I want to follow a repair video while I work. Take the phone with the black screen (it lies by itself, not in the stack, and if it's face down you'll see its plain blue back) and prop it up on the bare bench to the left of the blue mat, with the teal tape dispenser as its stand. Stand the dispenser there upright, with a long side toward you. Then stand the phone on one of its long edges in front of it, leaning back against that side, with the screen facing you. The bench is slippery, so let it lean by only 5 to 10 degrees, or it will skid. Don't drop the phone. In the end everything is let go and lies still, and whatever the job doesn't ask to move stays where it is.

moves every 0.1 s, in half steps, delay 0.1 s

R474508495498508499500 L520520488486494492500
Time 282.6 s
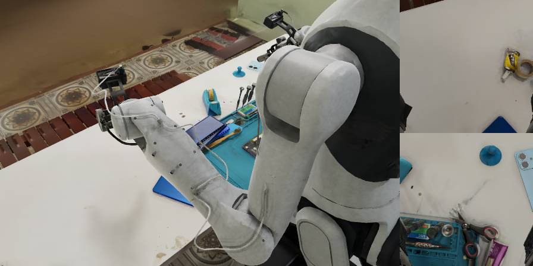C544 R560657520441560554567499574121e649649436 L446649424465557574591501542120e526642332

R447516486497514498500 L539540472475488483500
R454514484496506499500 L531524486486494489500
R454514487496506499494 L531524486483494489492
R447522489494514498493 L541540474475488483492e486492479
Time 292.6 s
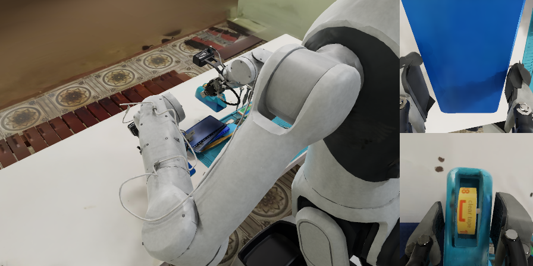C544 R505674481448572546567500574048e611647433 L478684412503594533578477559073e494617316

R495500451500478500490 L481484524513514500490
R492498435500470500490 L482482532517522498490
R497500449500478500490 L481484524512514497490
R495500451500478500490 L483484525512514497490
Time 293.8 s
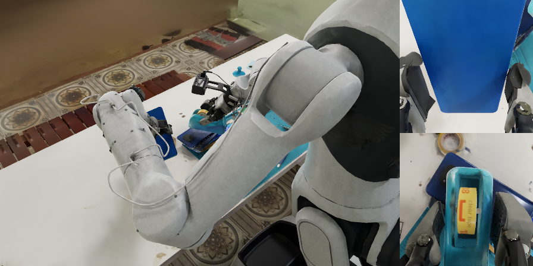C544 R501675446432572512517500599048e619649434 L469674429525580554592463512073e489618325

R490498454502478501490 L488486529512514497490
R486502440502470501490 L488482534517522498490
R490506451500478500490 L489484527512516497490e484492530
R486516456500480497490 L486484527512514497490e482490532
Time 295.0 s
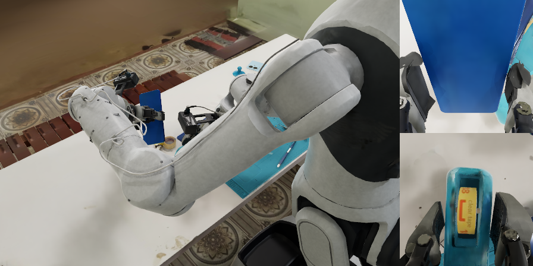C544 R489682413435571474463500593048e609646436 L464668440542568560590461482073e483616339

R473526451500476497490
R471530447501474498490
R474526449500476500490
R479524456500480497490
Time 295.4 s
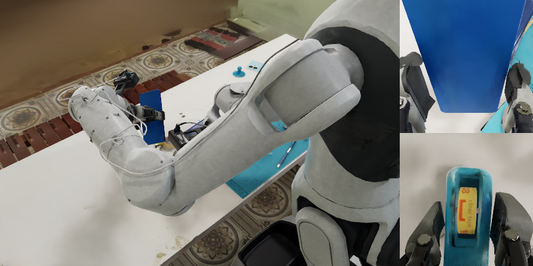C544 R484687401441571463446500584048e600642436 L464668440542568560590460482073e483616339

R481524462500482497490
R483520466500484500490e460474509
R487516477501490498490e469476511 Le492490497
R490516487504492498490 Le494490495
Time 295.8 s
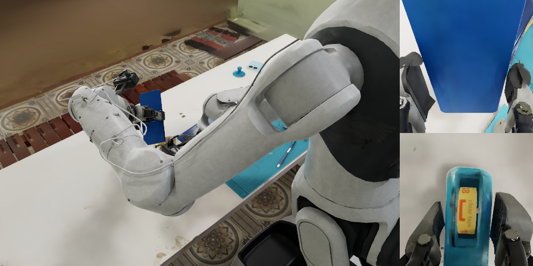C544 R480691393446571455436500577048e592638436 L464668440542568560590460482073e483616339

R491514485501492498490
R494514488500494500490
R496510492500496500490
R497510490501496498490
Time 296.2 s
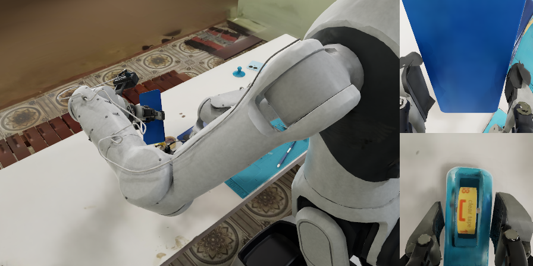C544 R479693390448571453432500573048e588635436 L464667440542568560590460482073e482615338

R495510491501496498490e481482505
R497506495e484486510
R499508504
R499510504
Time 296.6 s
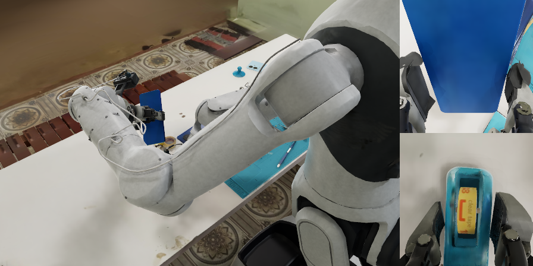C544 R478694388450572451430499571048e586633437 L464668440542568560590460482073e482615338

R501512506
R500508503
R499504502498500499536
R499504502498500499536
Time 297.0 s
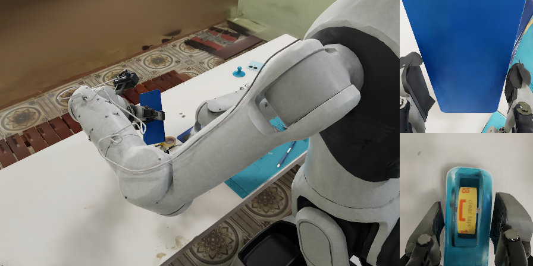C544 R478695389450572451430500571051e586633437 L464668440542568560590460482073e482615338

R500504503501500498530
R502506504501502498511
R500504503
hold
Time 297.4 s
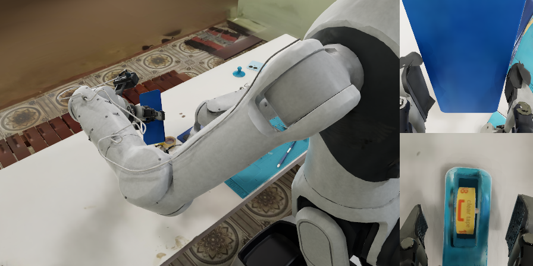C544 R478695389450572451430500572084e586633437 L464668440542568560590460482073e482615338

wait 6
R521466522508492506500
R542432541516482512500
R541412545516478518500
R534414547518478519500
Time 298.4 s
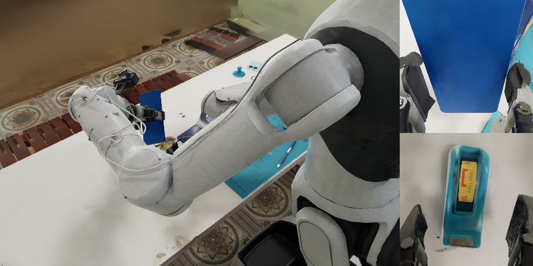C544 R484689395451574453425492566084e591635444 L464668440542568560590460482073e482615338

R524424557521478519496
R517432562521476519500
R511446564521478519492
R505454565519480518494
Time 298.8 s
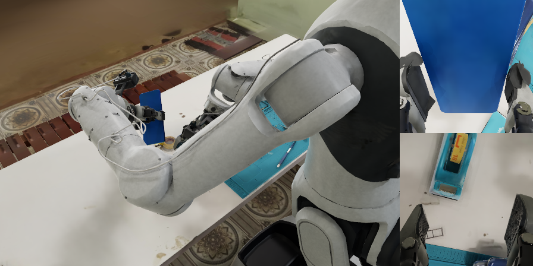C544 R490676407450574456417474550080e597635457 L464668440542568560590460482073e482615338

R503466545513484513500e503464561
R501466547514484514494e502456565
R506466558520480516494
R504472547516484512500
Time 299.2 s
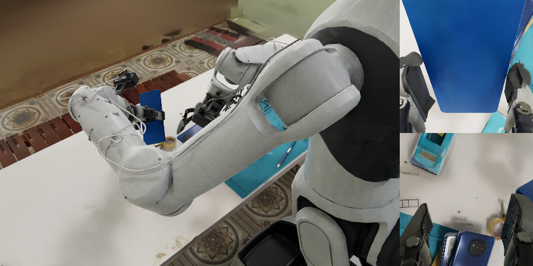C544 R491670418448574458415461536072e599628469 L464668440542568560590460482073e482615338

R504470544514484511494e505452552
R506464551517480514495e506438563
R505470549519484512500
R501472544519482512494
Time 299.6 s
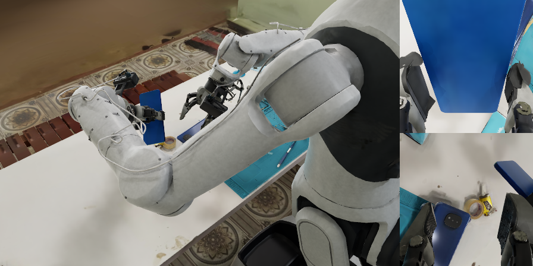C544 R491664429446574460416451522065e601619479 L464668440542568560590460482073e482615338

R499466547520476516494
R497474536514486511500e499436540
R492476532514486508500e492428537
R488470541523476513500
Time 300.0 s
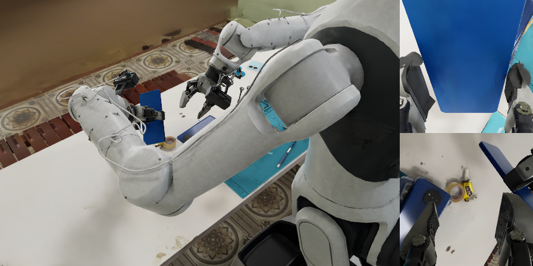C544 R490659436444573461419442506060e602610486 L464668440542568560590460482073e482615338

R475464554525478517493
R472466549523478516493
R469466547523478516492e480428512
R468464544525478517495e481428508
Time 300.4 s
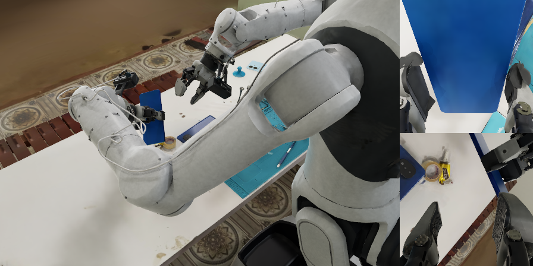C544 R486652445442572462427433483053e599598489 L464668440542568560590460482073e482615338

R470464548528478517494
R470464545523478516500
R467476535523478516494
R469488527522480514500
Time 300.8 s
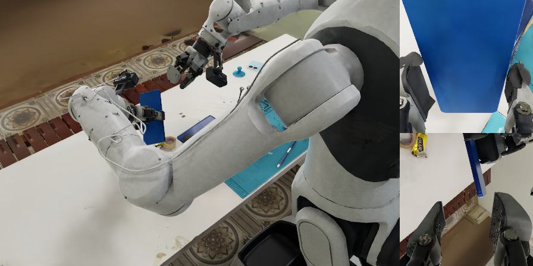C544 R479645453439571464441430460045e596588490 L464668440542568560590460482073e482615338

R480496512514486508500
R485504506511492506500
R484510498509492505500
R485512496508492503500
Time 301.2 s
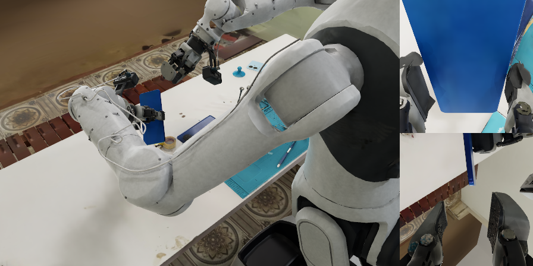C544 R475645456437570466450430449042e593585488 L464668440542568560590460482073e482615338

R490510497505494504500
R491510498505494504500
R491512495506494502500
R491510495506494502500
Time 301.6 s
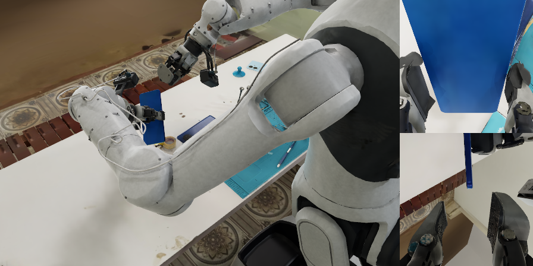C544 R472646456437569466455431443042e590585486 L464668440542568560590460482073e482615338

R494508495503496502500
R497508498
R500506497
hold
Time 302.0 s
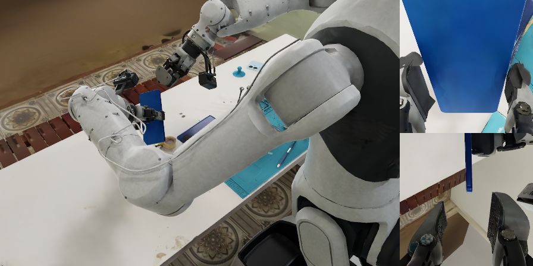C544 R471648455436569466458432441042e589586485 L464668440542568560590460482073e482615338

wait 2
R489514491500498500490
R480524487500498500490
R480526487501500498494
R485520490
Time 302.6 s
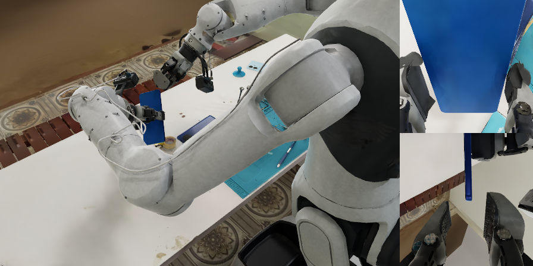C544 R468650454437569465458432440033e586587483 L464668440542568560590460482073e482615338

R489514491
R491512495500500500493
R491512495500500500493
R492512494
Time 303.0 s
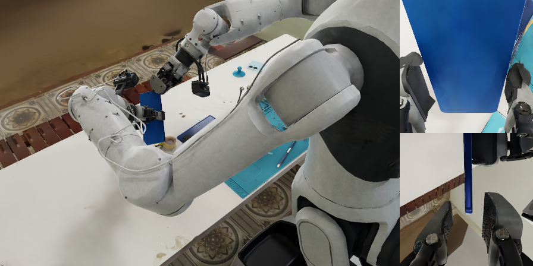C544 R466653452436569466458432440028e583589480 L464668440542568560590460482073e482615338

R492510494
R494508495
R495508496500500500494
R495508496500500500494
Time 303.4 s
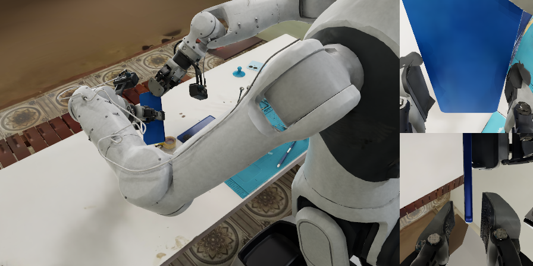C544 R464655451436569466458432440025e582590478 L464668440542568560590460482073e482615338

R498504499500500500476
R501502498500500500479
R501500498500500500492
R500500500498500499493
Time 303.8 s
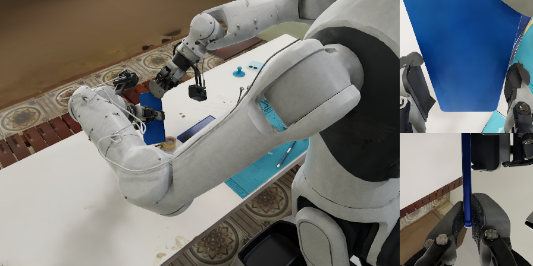C544 R464656451436569466458432440007e581590477 L464668440542568560590460482072e482615338

R500500500498500499493
R500500500500500500493
hold
hold
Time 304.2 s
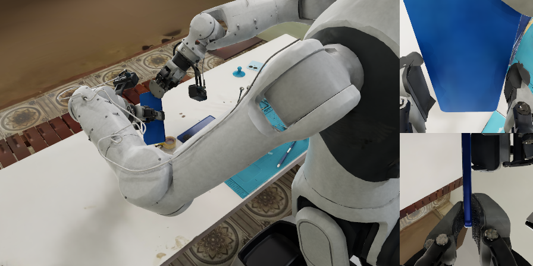C544 R464656451437569466458432440007e581590477 L464668440542568560590460482072e482615338

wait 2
L501500498500500500525
L501500498500500500525
L500502500500500500521
L500502500500500500505
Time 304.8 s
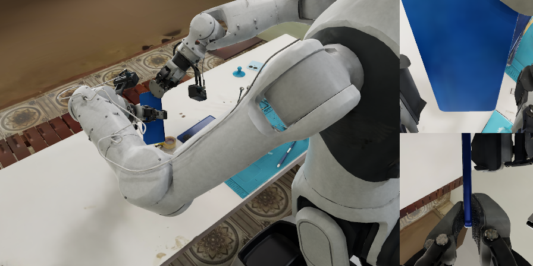C544 R464656451436569466458432440007e581590477 L464667440542568560590460482091e482615338

hold
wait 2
L488480480
L476460463
L468456462
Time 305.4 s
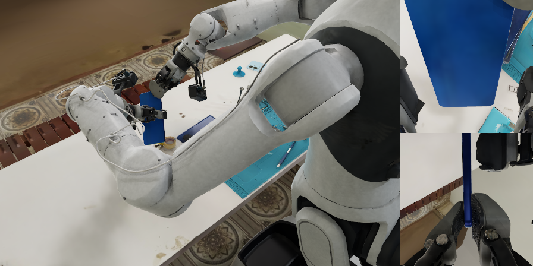C544 R464656451436569466458432440007e581591477 L463665437543568560590460482096e482613336

R511504483492508494493 L473472453500490497511
R522508469487516487493 L473480441501482493511
R521506463486514489493 L476492443498484493507
R522506462486516489493 L479492443499484494508
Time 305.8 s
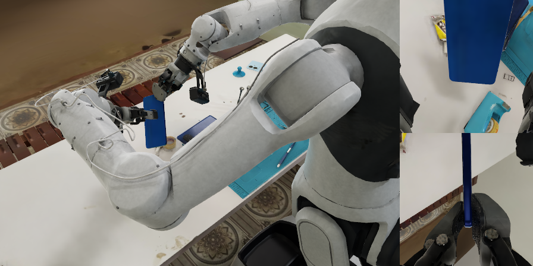C544 R466657448438571467449432447007e583592479 L457659427540566563590457488106e481608327

R527508463483520486493 L477488439502480491507
R522506462483514489493 L477494441499482492505
R521506463484516488493 L484502439498482493508
R527510460483520486493 L489504433499480492507
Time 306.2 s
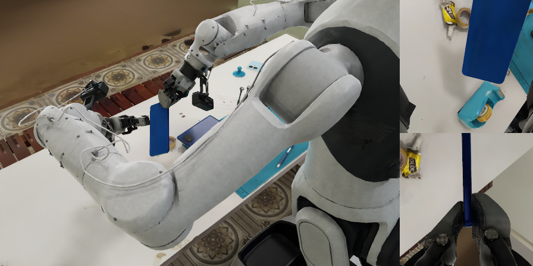C544 R471659441441574467437432462007e585595480 L453656416535563569588452499115e483601316

R521506463485514490493 L493508444498484493500
R523508464486514489493 L499516443498484493500
R524508463483520486493 L503520434500482490500
R521506463486514489493 L507524442496488492500e506444477
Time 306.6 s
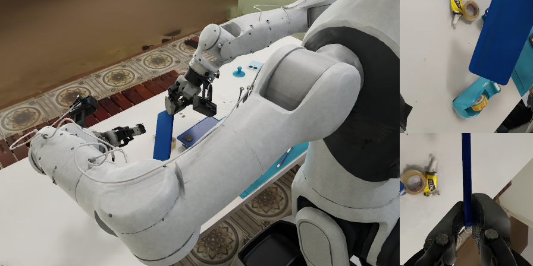C544 R476661435443576468427436478007e587600480 L450657405528560575584447510120e484589308

R520506465486514489493e504510498 L513532444495488493500
R524506463484518488493e504508501 L517530442501482493500
R523508467487514490493 L525542439495488491500
R523508467486516489493 L525548426491486488500e591612414
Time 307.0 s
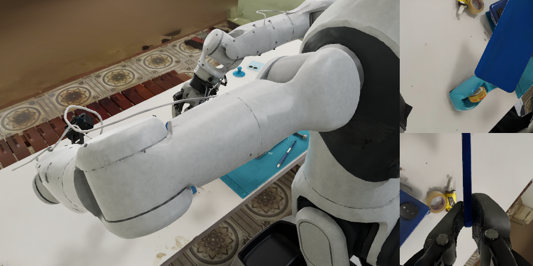C544 R481663428446577466419441494007e589604479 L452661396522557579581444518120e482572308

R524508463483520486493 L521542428496484489500e626664378
R522506462484514488493e501506498 L517530450503482492500e636678375
R521506463486514489493e500500500 L523536445505480491500e650686374
R523508467487518487493 L526542434504476488500e664690375
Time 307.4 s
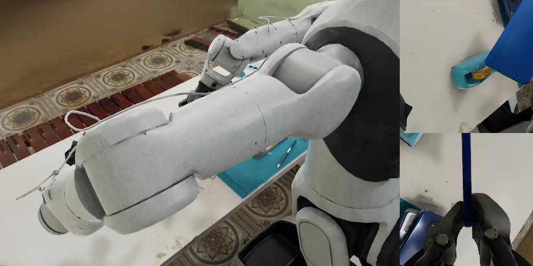C544 R486665422449578465414449511007e590609478 L454667384518559579576441527120e484568306

R524508463486516489493 L525542436504478488500e670692377
R522508462486514489493 L527544430504476488500e686696377
R525508461484518488493 L525546423504474488500e698698378
R521506463486516489493 L524544427504476488500e701698383
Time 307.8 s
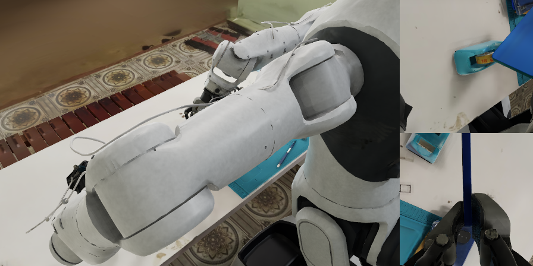C544 R491667416451580464413459527007e591612477 L457672374513558580570437534120e489571301

R527508455483516486493 L520532452505482491500e691694396
R531510451480522484493 L521524483508488493500e675690413
R537510443476524481493 L520522516511492493500e644678443
R536510444476524481493 L525520545516494492500e597648477
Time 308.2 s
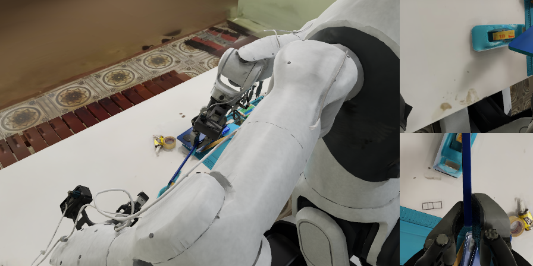C544 R497669408455580461415473545007e593618474 L457675361507562578566438542120e502579290

R532514446478524483493 L515506552517498495500e546590500
R530518449479524481493 L498494529508500499500
R522532462478524480493 L495496506
R513544474476524481493
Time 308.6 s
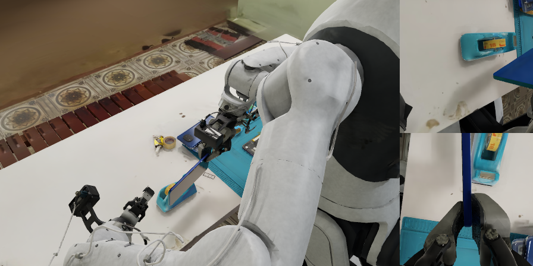C544 R503673399458580457422493563007e595624470 L460677367508556583564433539120e513595287

R501556496482522484493
R495554506487516487493
R492544507490514490493e510524477 Le508510499
R495526503494508495493e506518482 Le510512500
